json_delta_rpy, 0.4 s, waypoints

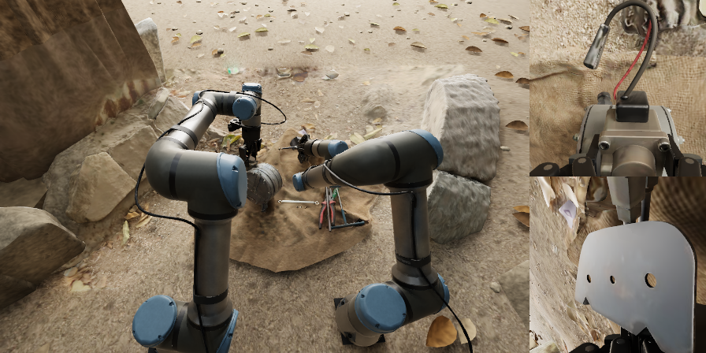R 751 -190 73, 68 36 -64, -71 9 -70, 7. L 594 47 154, -34 8 -94, 77 -55 -33, 52. Camera -121 22 964, 62 -3 -79, -5 -100 0

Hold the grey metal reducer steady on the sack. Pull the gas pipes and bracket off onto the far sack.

{"right": {"position": {"x": -1.0, "y": -2.2, "z": -4.0}, "rotation": {"roll": -0.3, "pitch": -0.2, "yaw": -0.3}, "grip": 0.00}, "left": {"position": {"x": 0.2, "y": 0.2, "z": -0.7}, "rotation": {"roll": 0.0, "pitch": 0.1, "yaw": 0.2}, "grip": 0.12}}
